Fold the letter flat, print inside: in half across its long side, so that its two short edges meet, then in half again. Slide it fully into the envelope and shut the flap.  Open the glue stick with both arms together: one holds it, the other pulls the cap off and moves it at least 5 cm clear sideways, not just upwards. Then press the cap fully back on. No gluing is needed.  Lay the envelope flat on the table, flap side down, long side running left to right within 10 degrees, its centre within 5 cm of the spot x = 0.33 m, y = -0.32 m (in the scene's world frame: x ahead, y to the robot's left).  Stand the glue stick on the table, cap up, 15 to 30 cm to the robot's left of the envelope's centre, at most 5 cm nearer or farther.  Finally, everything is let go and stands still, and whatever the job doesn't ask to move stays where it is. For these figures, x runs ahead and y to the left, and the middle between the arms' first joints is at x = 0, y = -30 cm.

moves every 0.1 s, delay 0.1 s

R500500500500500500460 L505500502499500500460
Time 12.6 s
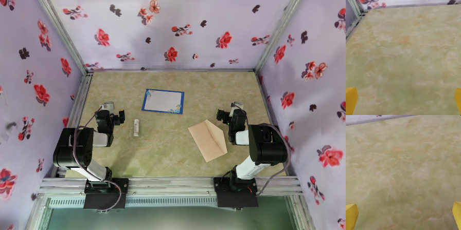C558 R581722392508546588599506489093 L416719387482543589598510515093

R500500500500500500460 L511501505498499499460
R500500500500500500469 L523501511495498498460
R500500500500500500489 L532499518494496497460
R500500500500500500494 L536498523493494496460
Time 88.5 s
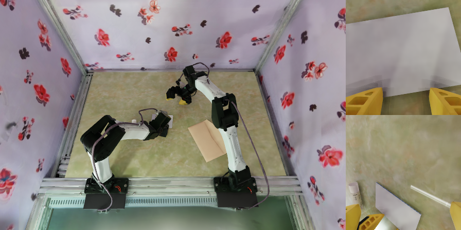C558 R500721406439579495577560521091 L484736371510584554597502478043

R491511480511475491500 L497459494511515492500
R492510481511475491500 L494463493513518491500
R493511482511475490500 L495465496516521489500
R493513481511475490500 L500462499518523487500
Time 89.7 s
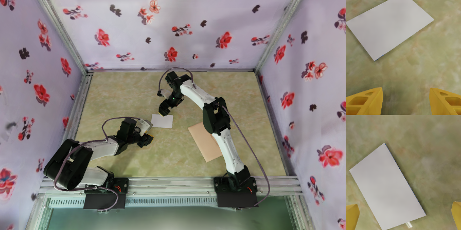C558 R492725392463592491548527584091 L470728357556567550570494429043

R498508479511475489500 L512465503516514491500
R498506479511475490500 L511468505514509492500
R496504482512476491500 L510470507513506493500
R496503484512477492500 L508472508512503494500
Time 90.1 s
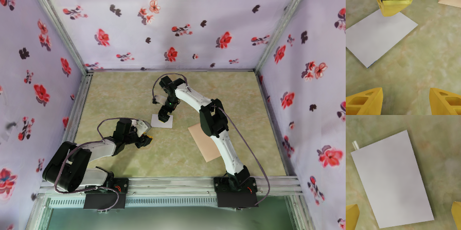C558 R491727386472596493528516595091 L472726356563562546563494422043

R497503490510483494500 L507472509511502495500
R497505494509486495500 L506473509511502495500
R497506498508489496500 L506476508509501496500
R497508498508489496500 L504483506507501497500
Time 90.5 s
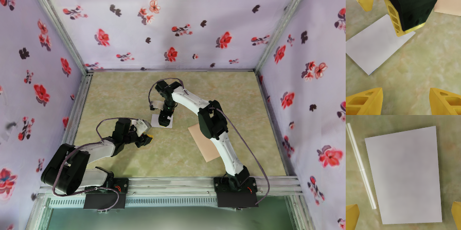C558 R490728382478597494514509599091 L473721357566557549561498421043

R496506498507491497500 L502491504503500498500
R496507498506492498500 L502495503
R496507499505494499500 L501497502
R497505500505495499500 L501498502
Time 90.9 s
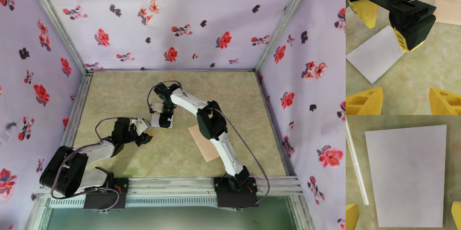C558 R490731381481598496508506600091 L473720358567555550561499421043

R497502501504497500500 L501498502
R496500500504497500500 L501498502
R496499500503498500500 L501498502
R496499499503498500500 L501498502
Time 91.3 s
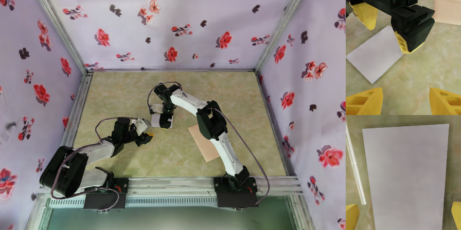C558 R490732382481598497506505600091 L473720358567555550561499421043

R496499499503498500500 L501498502
R497500499503498500500 L500498502
R498500500
hold
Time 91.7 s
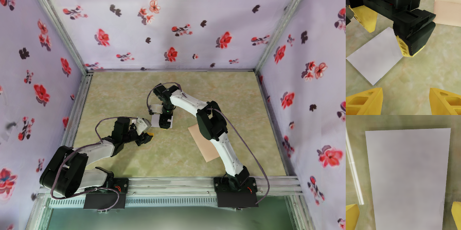C558 R489731381481598499504502600091 L473719358567554551561499421043

hold
hold
hold
hold
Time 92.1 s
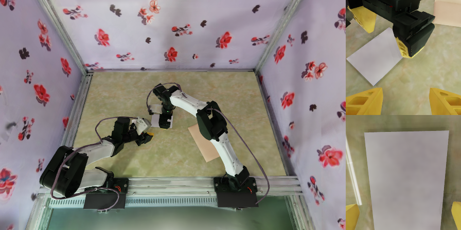C558 R489731381481598499504501600091 L473719358567554551561499421043

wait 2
R499501500 L500501499500500501460
R498503501 L500501499500500501460
R496506501 L500501499500500501479
R495508502
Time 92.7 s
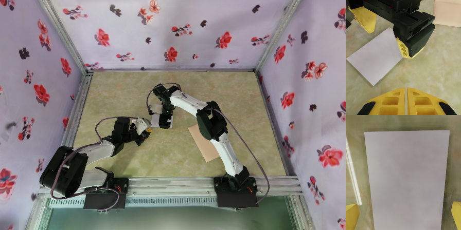C558 R489731381481598500504501600091 L473719358567554551561499421000

R494510502
R493512502499501499500
R492513502
R493513502
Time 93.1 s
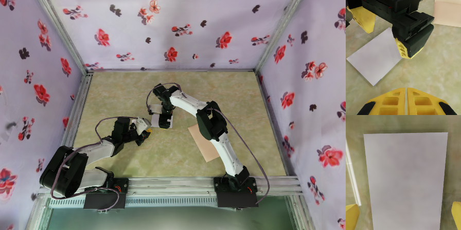C558 R488731382480598501504500600091 L473719358567554551561499421000

R495515501
R498518500497501498500
R498518500497501498500
R498518500497501498500
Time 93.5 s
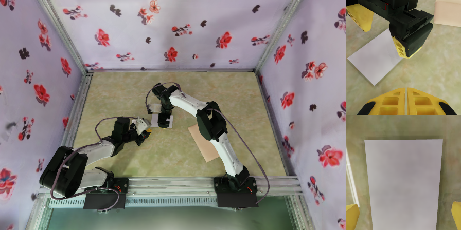C558 R487730382479598501504499600091 L473719358566555551561499421000

R498517499497501498500
R499512498498501498500
R499504499
hold
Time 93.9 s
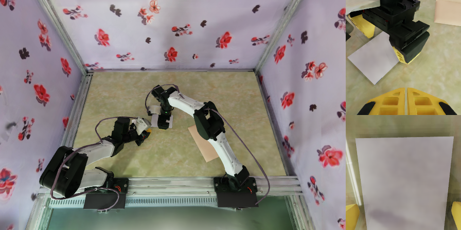C558 R487735382481598499504502600091 L473719358566555551561499421000

R499498501
hold
hold
R502501499
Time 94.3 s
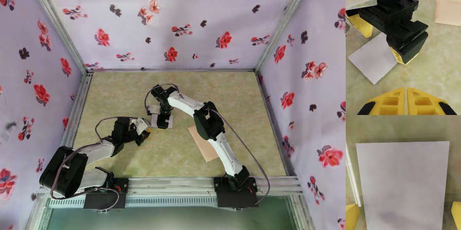C558 R487734383481598500505501600091 L473719358566555551561499421000

hold
hold
hold
hold
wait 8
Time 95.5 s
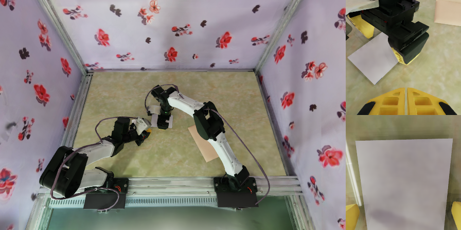C558 R487735382481598499505502600091 L473719358566555551561499421000

hold
R500500500
R500502500
R500504500
R500505501
R499505502
R498505502
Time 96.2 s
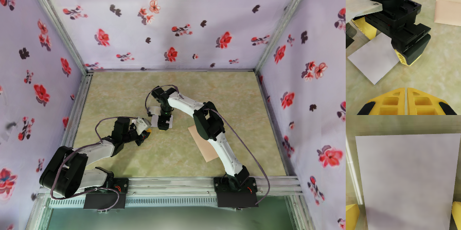C558 R488736381482598499505502600091 L473719358566555551561499421000

R499505502
R499505502
R499505501
R499505501
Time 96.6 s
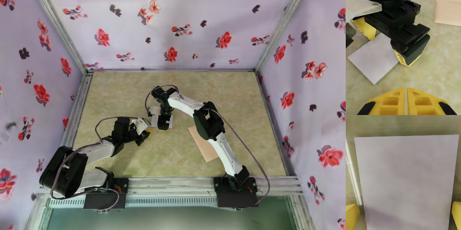C558 R487736382482598499505502600091 L473719358566555551561499421000

R499505501
R499505501
R499505501
R499505501
R500505501
R500505500
R500504500
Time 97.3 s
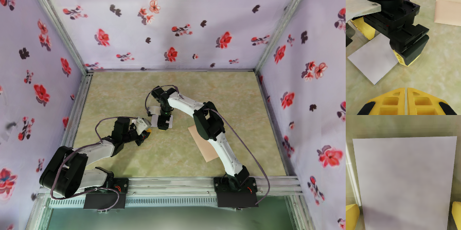C558 R487736382481598500505501600091 L473719358566555551561499421000

R500504500
R500504499499501500495
R501504500499501500495
R501504499499501500494
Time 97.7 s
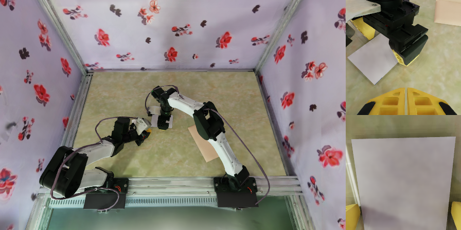C558 R487736383481598501505500600087 L473719358566555551561499421000

R501504498499501500494
R501504497498500500494
R501504497498500500495
R501504497498500500495
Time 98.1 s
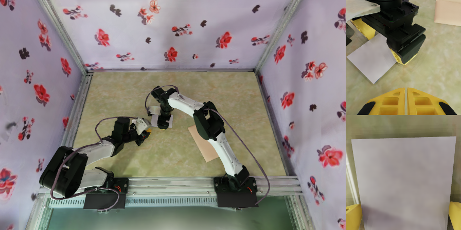C558 R487736383481598501505500600085 L473719358566555551561499421000

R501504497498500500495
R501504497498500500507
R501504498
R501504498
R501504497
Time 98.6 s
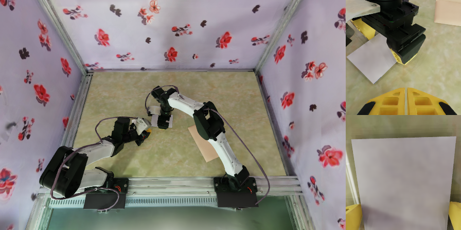C558 R487736383481598501505500600085 L473719358566555551561499421000

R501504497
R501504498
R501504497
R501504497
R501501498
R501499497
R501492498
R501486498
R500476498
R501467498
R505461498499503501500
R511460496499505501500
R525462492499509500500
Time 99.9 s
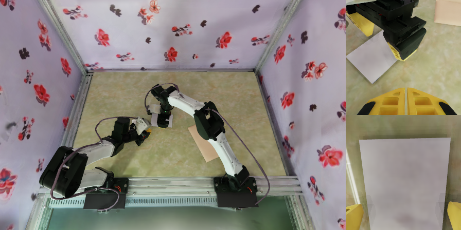C558 R488733382482598500506501600082 L473719358566555551561499421000

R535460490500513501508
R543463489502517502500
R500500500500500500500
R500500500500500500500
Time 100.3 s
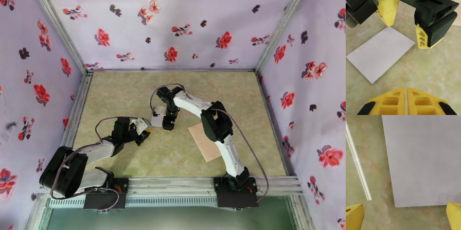C558 R498728376485599497515505599081 L473719358566555551561499421000

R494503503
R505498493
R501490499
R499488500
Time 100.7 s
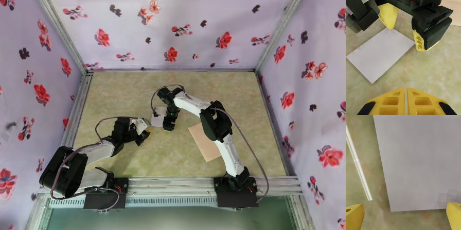C558 R497732377486599497515505599081 L473719358566555551561499421000

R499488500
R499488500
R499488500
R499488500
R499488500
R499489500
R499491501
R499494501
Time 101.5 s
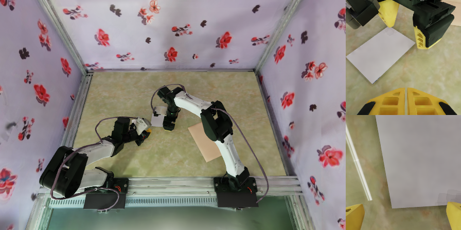C558 R497730377485599497515505599081 L473719358566555551561499421000

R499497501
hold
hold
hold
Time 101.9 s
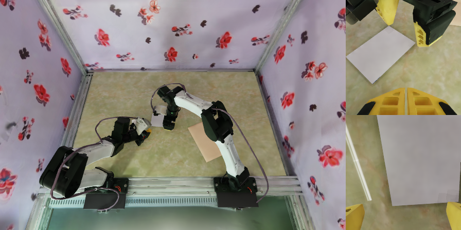C558 R497729377485599498514505599081 L473719358566555551561499421000

hold
hold
R497501502500499500514
R495501503501499501512
R490502506502498501507
